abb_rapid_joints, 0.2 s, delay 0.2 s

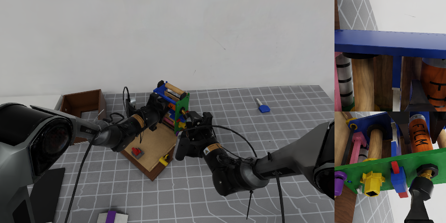R joints 51 116 -42 36 -66 -85, 379 -24 137, 94 30 -17, 24 -22 95, 37. L joints -22 122 -52 24 -53 -104, 455 51 132, 74 -65 -19, 14 -12 98, 28. Camera 11 38 597, 66 2 -75, 0 -100 -3
T_ROB_R: MoveAbsJ [50.7,116.3,-42.1,36.0,-66.0,-85.3], vmax, fine, tool0;
T_ROB_R: g_MoveTo 36.6;
T_ROB_L: MoveAbsJ [-21.6,121.6,-52.0,23.8,-53.3,-103.9], vmax, fine, tool0;
T_ROB_L: g_MoveTo 27.6;

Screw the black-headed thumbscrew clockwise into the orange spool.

T_ROB_R: MoveAbsJ [49.2,118.0,-44.6,33.9,-65.2,-84.6], vmax, fine, tool0;
T_ROB_R: g_MoveTo 35.9;
T_ROB_L: g_MoveTo 0.0;
